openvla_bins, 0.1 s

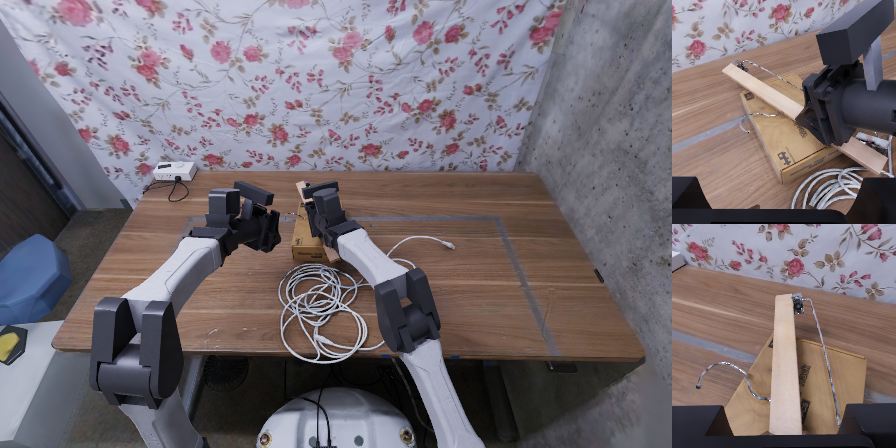R -49 4 1032, -29 -27 92, 94 -26 22, 26. L -164 36 896, 44 -15 88, 86 35 -37, 39. Camera 837, -2 -70 -71

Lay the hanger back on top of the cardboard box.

128 128 128 128 128 128 0 128 128 128 128 128 128 135
